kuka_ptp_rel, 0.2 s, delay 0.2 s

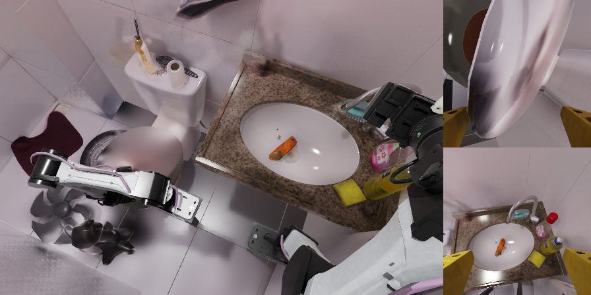R joints -12 74 127 -92 -3 -3, 229 -229 463, 77 -11 -63, -14 -99 0, 94. L joints 105 170 51 38 31 -15, 20 449 -284, 46 26 -85, 75 39 53, 94. Camera -68 -25 814, 33 15 -93, 40 -92 0

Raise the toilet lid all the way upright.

L: PTP_REL {A1 -0.36, A2 -1.05, A3 -1.74, A4 0.50, A5 -4.52, A6 -1.17}
